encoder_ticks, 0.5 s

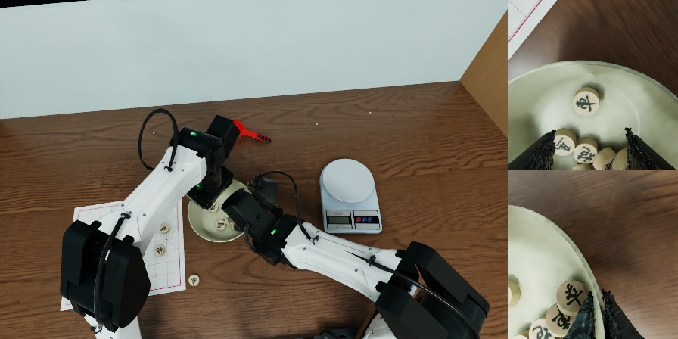R joints 46 92 50 -12 24 50, 322 -28 101, 66 9 -74, -14 -96 -24, 7. L joints -30 113 97 -70 -8 -75, 355 75 130, 12 10 -99, 72 -70 2, 37. Camera 23 -15 813, 50 -3 -87, -10 -99 -2
2572,3097,2618,1907,2320,2616,7,1707,3335,3155,1250,1958,1197,37

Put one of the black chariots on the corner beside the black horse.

2572,3097,2618,1907,2320,2616,0,1700,3335,3118,1270,1946,1189,38
